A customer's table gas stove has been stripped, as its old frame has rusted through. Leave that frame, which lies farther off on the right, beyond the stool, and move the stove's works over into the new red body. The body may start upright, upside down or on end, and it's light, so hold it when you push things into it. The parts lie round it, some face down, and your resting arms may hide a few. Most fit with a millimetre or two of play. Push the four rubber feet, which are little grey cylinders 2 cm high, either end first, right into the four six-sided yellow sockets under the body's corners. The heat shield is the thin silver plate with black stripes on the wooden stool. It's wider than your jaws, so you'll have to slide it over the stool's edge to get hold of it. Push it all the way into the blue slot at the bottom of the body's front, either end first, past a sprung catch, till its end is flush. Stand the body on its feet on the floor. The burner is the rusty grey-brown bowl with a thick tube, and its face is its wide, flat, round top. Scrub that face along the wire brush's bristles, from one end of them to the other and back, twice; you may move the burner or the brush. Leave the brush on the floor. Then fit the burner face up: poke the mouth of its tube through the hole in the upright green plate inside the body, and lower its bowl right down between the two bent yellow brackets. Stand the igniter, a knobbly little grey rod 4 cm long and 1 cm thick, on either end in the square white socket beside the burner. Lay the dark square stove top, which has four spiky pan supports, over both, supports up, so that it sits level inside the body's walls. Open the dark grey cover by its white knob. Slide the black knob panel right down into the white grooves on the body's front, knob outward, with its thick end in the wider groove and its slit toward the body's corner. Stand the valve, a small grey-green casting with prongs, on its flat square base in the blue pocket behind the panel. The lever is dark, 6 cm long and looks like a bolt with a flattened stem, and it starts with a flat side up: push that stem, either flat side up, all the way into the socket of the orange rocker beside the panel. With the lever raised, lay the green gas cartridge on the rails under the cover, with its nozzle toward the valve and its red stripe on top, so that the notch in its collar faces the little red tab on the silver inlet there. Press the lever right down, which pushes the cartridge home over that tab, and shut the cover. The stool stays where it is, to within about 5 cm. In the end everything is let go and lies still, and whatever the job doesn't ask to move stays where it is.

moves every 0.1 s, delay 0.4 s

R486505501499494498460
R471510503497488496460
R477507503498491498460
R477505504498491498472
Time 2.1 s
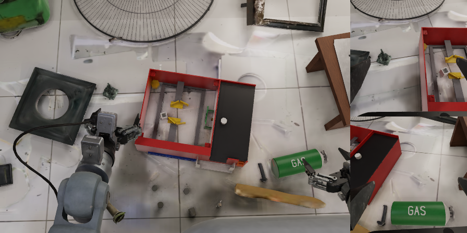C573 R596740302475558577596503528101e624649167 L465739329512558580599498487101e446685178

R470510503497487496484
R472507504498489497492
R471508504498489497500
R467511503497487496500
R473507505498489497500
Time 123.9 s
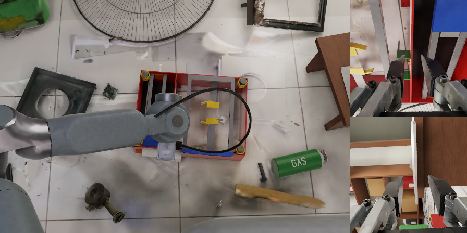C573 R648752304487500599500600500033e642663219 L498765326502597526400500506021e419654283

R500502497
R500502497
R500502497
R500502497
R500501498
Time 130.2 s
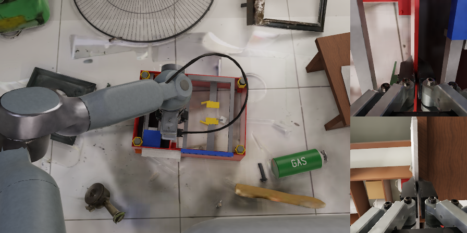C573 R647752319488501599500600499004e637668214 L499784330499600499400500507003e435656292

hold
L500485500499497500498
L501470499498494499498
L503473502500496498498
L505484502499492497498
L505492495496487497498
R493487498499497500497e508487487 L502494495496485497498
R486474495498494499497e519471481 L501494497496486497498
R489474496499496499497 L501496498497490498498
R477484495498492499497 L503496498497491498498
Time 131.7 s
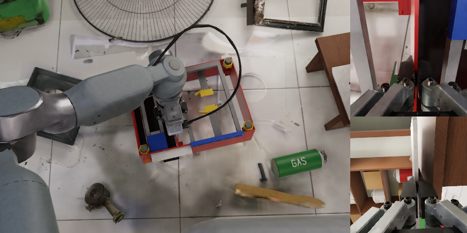C573 R640744316477505597503600496004e644658209 L499773327506599490403503475003e430654290

R472490491497489498497 L502495497497490498498
R468490490496487497497 L504495497497488498498
R472491492496489498497 L503495498497490498498
R470492490496489499497 L502495497497490497498
R466492488495487498497 L503495497497488497498
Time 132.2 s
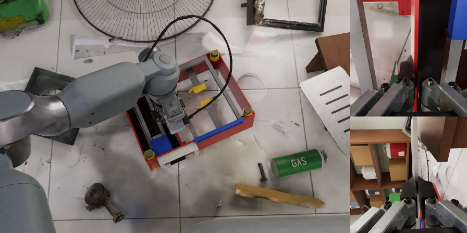C573 R625740312458513590509599489004e650647210 L500771326511598486410503457003e427655288

R471492490496489498497 L501496497497490498498
R471491490496489498497 L503495497497490497498
R467492487495487498497 L504494497496488497498
R471491490496489498497 L502495498497490498498
R471491491496489498497 L503495497497490498498
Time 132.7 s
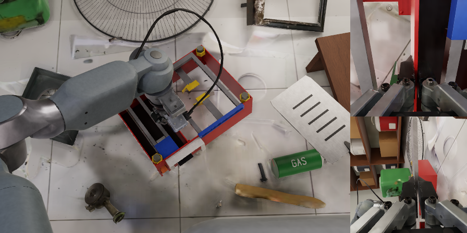C573 R610736307442522578516597485004e655636215 L500769324516597483420503440003e425656286

R467490490496487498497e503484508 L503494496497488497498
R471490492497489499497 L502495497498490497498
R475495500498493499497 L503498498498493498498
R477501503498495499497 L505500499498494498498
R478499507500497500497 L504501499499495498498
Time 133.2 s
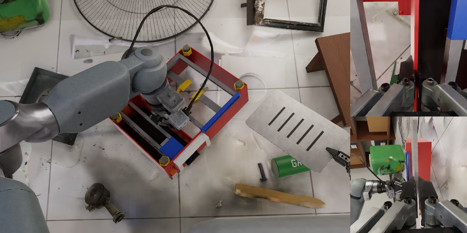C573 R596733302428531562525595481004e657627220 L501767322522596481433501426003e422657284

R482498507500497500497 L503501500499495498498
R486499505 L502500500499496498498
R489498505500498500497 L501500501500497499498
R493499502 L501503501
R497498502 L502505500
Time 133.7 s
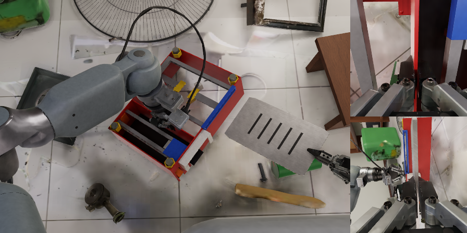C573 R585732301423535553529594480004e657626221 L501767321527594480442499419003e420658281

R499499502 L502506500
R500499502 L503507501
L503507500
L502504500
L502501500
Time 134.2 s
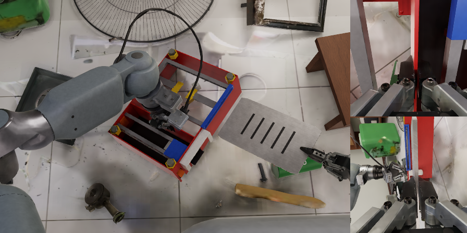C573 R581732302422535551529594480004e657628220 L501769321528594481445499417003e420659280

L503500500
L503500500
L503499500
L502499500
L502499500
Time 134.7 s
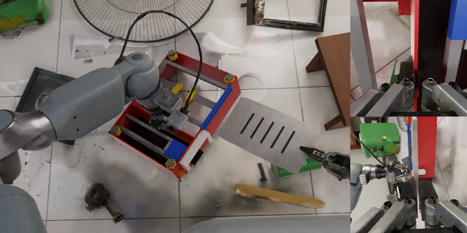C573 R581732303422535551529594480004e657628220 L501771321528594481445499417003e421660280

L502499500
L502499500
L502499500
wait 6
R497501501
R495502503
R494502504
R494502505501501501497
R494502504
R495503504
R495504504
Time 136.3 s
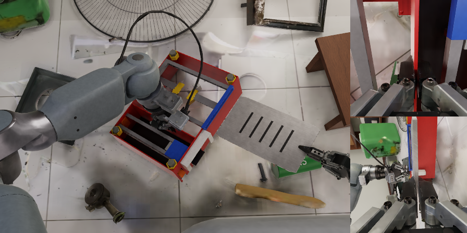C573 R580733303422535551529594481004e657629220 L502771321528594481445500417003e421660280

R494503504
R494503504
R495502503
R495503503
R495503503
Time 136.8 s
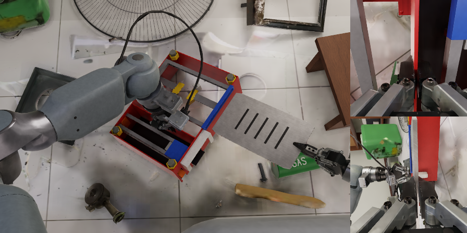C573 R577734306422534552528594481004e656633219 L502771321528594481445500417003e421660280

R494503504
R494503503
R494503503
R494504503
R494504503
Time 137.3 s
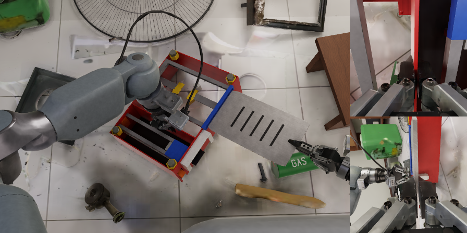C573 R574735308422534552528594481004e655636218 L502771321528594481445500417003e421660280

R494504502
R494504502
R494504503
R495503502
R497502501
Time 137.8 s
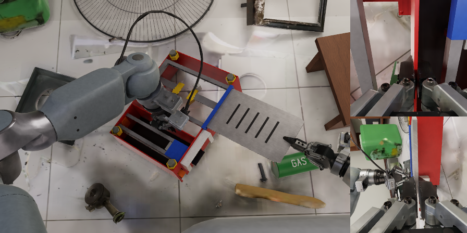C573 R572736310422534552528594482004e654640218 L502771321528594481445500417003e421660280

hold
hold
hold
hold
hold
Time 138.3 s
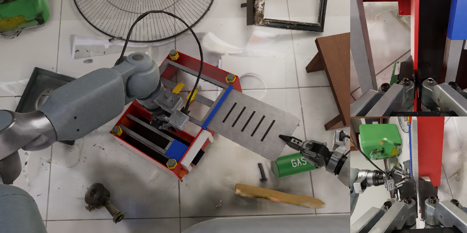C573 R570737311422534552528594481004e653643218 L502771321528594481445500417003e421660280

R490505506
R479510513
R474511516
R475511517
R476511517
R476511517
R475511517
R475511517
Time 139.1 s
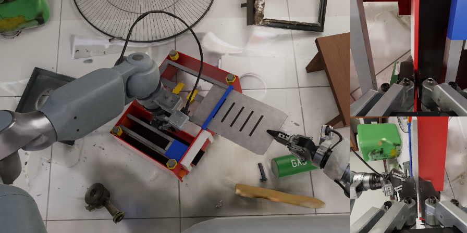C573 R561740316422534552528594481004e649651219 L502771321528594481445500417003e421660280

R475511517
R475511517
R477510516
R480508514
R485507511
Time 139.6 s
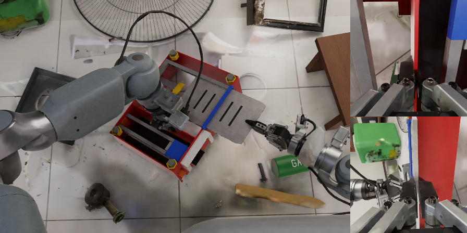C573 R549746325422534552528594481004e642664222 L502771321528594481445500417003e421660280

R488506508
R490505507
R492504506
R495503504
R496502503
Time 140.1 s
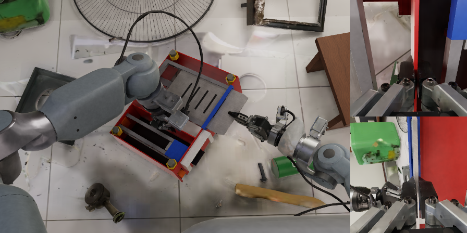C573 R538750331422534552528594481004e634673227 L502771321528594481445500417003e421660280

R495503503
R494502504
R494503504
R495502503
R498501501
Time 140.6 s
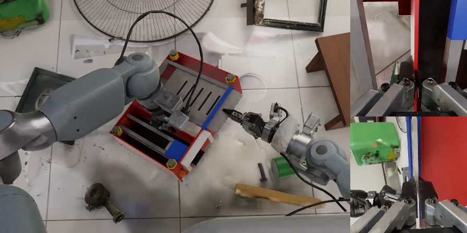C573 R535752334422534552528594481004e631675229 L502771321528594481445500417003e421660280

Re502498504
hold
hold
R500500500500500500514
R500500500500500500511
